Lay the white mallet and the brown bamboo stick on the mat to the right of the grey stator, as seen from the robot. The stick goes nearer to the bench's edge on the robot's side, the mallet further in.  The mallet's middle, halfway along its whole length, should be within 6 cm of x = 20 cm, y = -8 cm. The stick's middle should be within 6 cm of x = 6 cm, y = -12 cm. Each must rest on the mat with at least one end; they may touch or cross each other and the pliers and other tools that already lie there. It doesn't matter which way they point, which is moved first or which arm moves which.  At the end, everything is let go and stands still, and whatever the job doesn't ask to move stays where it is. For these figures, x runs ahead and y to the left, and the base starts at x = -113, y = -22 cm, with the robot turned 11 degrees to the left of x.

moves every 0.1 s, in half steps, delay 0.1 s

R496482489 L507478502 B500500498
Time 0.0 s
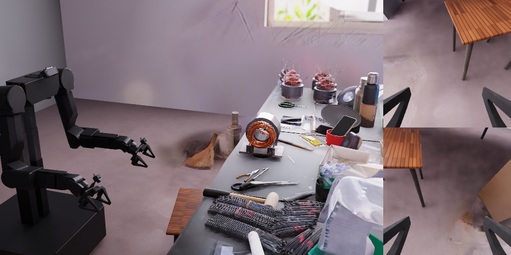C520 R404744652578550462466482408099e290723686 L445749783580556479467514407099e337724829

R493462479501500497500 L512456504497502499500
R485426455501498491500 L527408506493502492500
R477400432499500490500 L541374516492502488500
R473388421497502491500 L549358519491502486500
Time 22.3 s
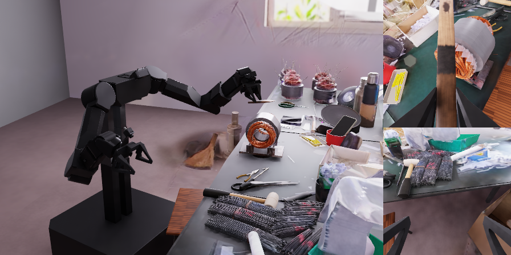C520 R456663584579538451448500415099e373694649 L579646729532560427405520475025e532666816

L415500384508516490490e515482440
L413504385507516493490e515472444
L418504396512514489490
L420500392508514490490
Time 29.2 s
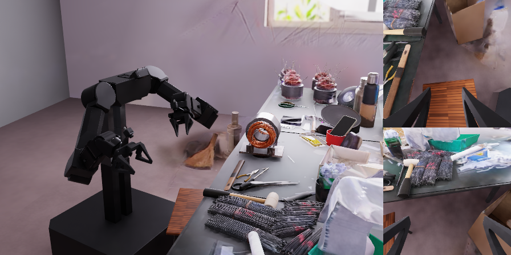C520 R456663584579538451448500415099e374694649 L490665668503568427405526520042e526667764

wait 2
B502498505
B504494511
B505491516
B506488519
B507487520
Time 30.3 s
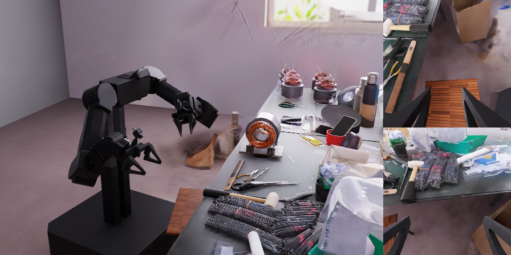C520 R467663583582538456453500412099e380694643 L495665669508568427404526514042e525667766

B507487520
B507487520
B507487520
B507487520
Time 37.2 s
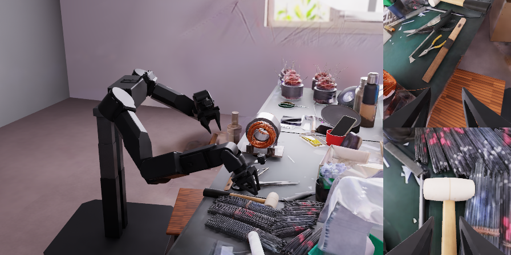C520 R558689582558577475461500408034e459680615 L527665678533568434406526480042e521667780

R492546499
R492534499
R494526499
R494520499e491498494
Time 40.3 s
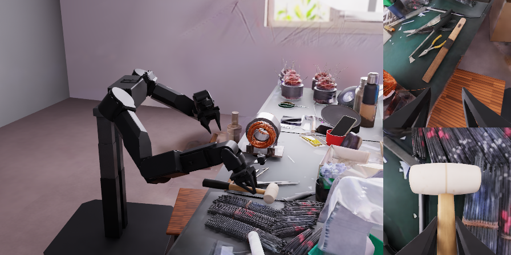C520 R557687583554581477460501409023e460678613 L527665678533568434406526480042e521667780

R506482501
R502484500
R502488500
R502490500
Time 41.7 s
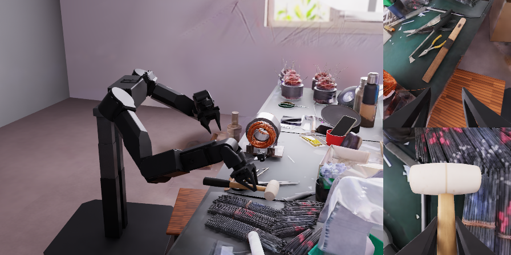C520 R557682583555579474458500409023e462676614 L527665678533568434406526480042e521667780

R567466594502488500490
R582482618502480500490
R579498616502478502490e559482536
R573512605503480504490e553480533
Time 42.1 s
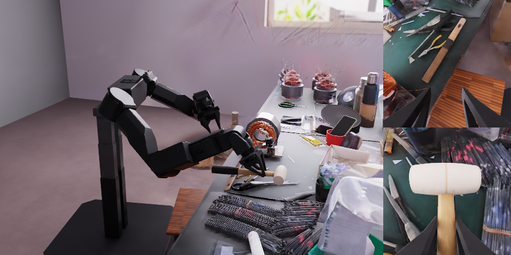C520 R570675599559578479468499405023e471673619 L527665678533568434405526480042e521667780

R570518599503480506490
R571520605503478506490
R574520609503478506490
R571530605505480505490
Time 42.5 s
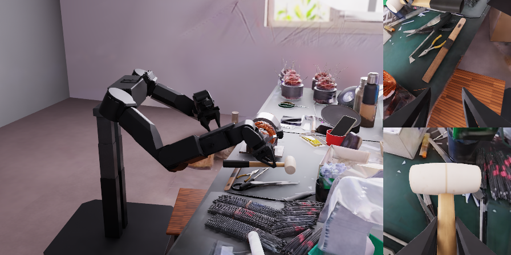C520 R583675616561578487481498402023e480669625 L527665678533568434406526480042e521667780

R569538604505482507490
R559566593504488513490
R552586586505492517490
R533590563503496518490
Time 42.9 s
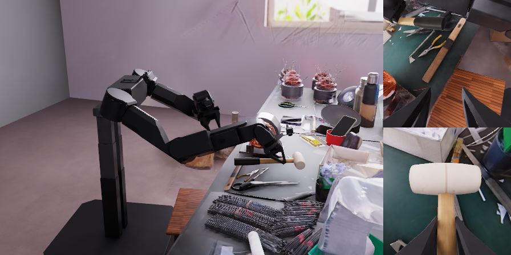C520 R595682632560580494490500401023e489665634 L527665678533568434406526480042e521667780

R520584543502500514490
R508562523502500510490
R502548522501498508490
R502536522
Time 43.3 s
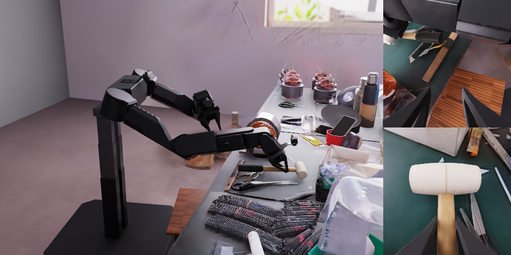C520 R597692634556583494489500401023e492665639 L527665679533568434406526480042e521667780

R500534524
R500532524
R498532525501498506490
R498532525501498506490
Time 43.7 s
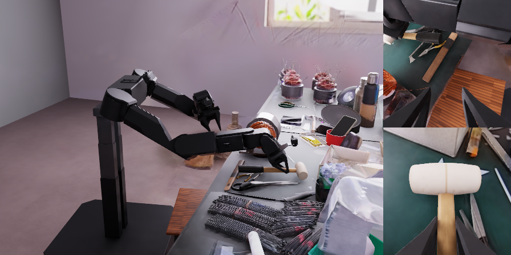C520 R597692634557582493489500401023e492665639 L527665679533568434406526480042e521667780

R499530527503498506490
R499532527503498506490
R499532527503498506490
R499522520
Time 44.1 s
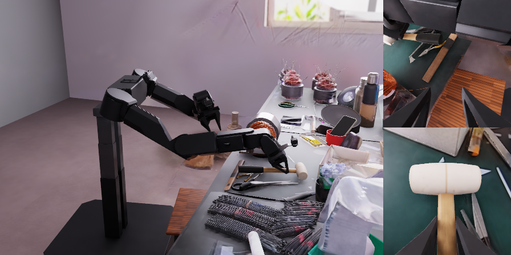C520 R598694637556583494490500401023e493665639 L527665679533568434406526480042e521667780

R497512509
R498508498
hold
hold
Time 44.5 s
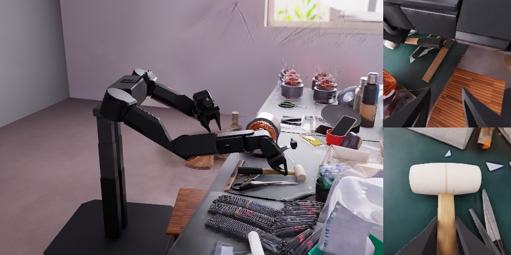C520 R597696638555583495490501400023e493666640 L527665679533568434406526480042e521667780

hold
hold
R500498500500500500518
R500498500500500500518
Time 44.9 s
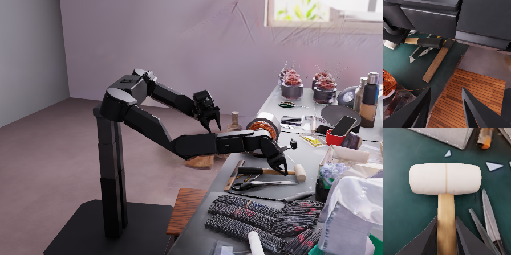C520 R597696638555583495490501400023e493666640 L527665679533568434406526480042e521667780

R500498500500500500517
hold
hold
hold
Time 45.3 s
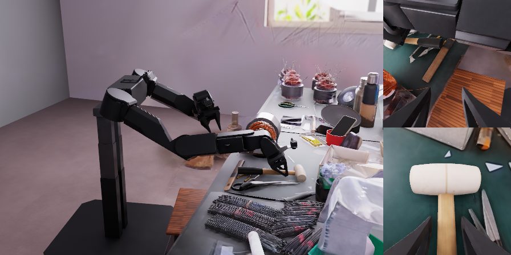C520 R597696638555583495490500400040e493666640 L527665679533568434406526480042e521667780

hold
R494484499
R488468500
R481436493499500492500
R472418489498502488500
R461410462497508480500
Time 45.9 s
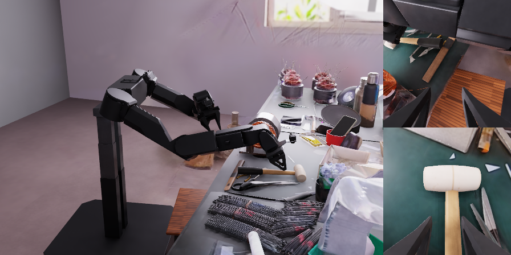C520 R595685640556583495490500400040e491667639 L527665679533568434406526480042e521667780

R453422451496512478500
R455438453497510480500
R463442462495508483500
R472456468496508487500
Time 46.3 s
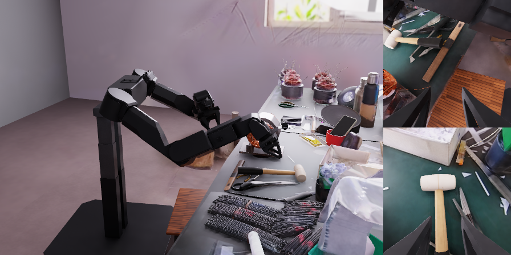C520 R588671633565576489483500401040e487670633 L527665679533568434406526480042e521667780

R477470474498506490500
R482492481e482500477
R487504482e484498478
R489508484
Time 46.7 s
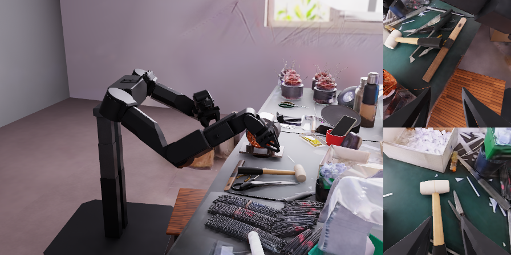C520 R586667631568573487480501402040e485670631 L527665679533568434406526480042e521667780

R492506491
R493506493
R493504493
R493506493
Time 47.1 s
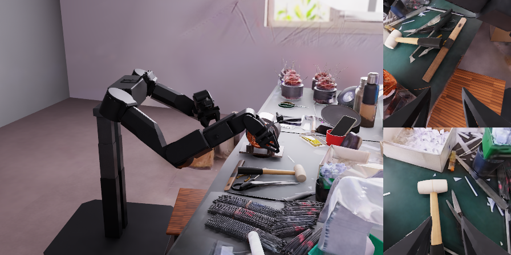C520 R585667630568572487480501402040e484670630 L527665679533568434406526480042e521667780

R495508495
R498506498
hold
hold
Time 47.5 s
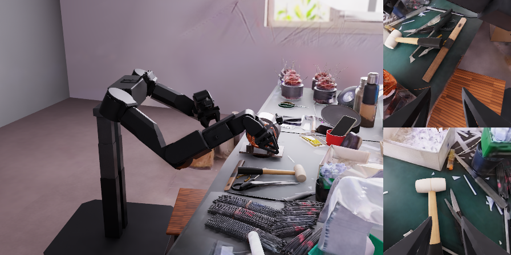C520 R585668630567573487480500402040e483670629 L527665679533568434406526480042e521667780

hold
hold
hold
hold
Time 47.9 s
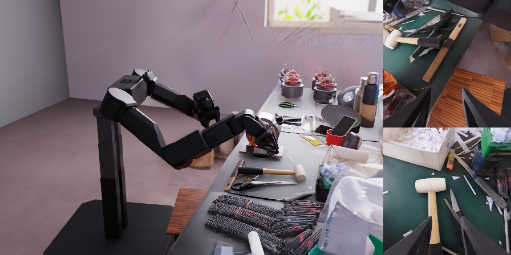C520 R585668630567573487480500402040e483670629 L527665679533568434406526480042e521667780

hold
hold
hold
hold
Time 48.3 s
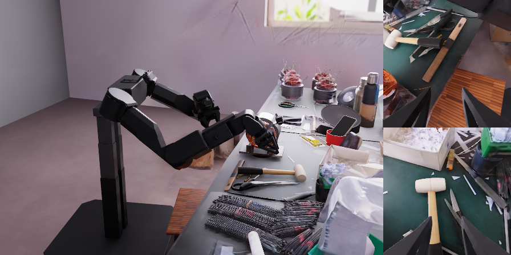C520 R585668630567573487480500402040e483670629 L527665679533568434406526480042e521667780

hold
hold
hold
hold
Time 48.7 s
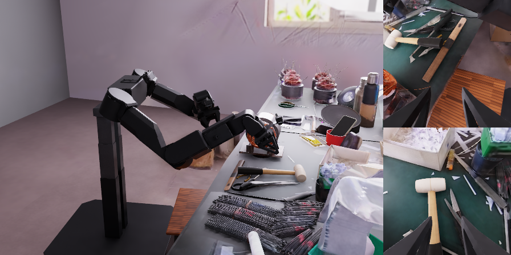C520 R585668630567573487480500402040e483670629 L527665679533568434406526480042e521667780

done
